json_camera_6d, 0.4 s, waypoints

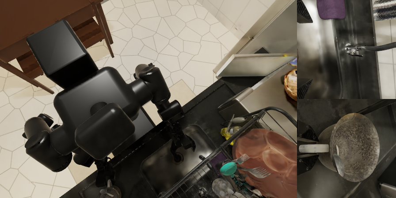R -245 538 1019, 9 85 52, -99 13 -5, 26. L 234 358 991, 35 86 38, -90 42 -12, 103. Camera 1181, 0 -31 -95
{"right": {"position": [-0.245, 0.538, 1.019], "rotation": [0.107, 0.506, -0.856, -0.990, 0.133, -0.045], "gripper": 0.026}, "left": {"position": [0.234, 0.358, 0.991], "rotation": [0.262, 0.299, -0.918, -0.898, 0.423, -0.118], "gripper": 0.103}}

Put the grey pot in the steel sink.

{"right": {"position": [-0.243, 0.544, 1.015], "rotation": [0.113, 0.501, -0.858, -0.989, 0.140, -0.048], "gripper": 0.000}, "left": {"position": [0.234, 0.358, 0.991], "rotation": [0.262, 0.299, -0.918, -0.898, 0.423, -0.118], "gripper": 0.103}}
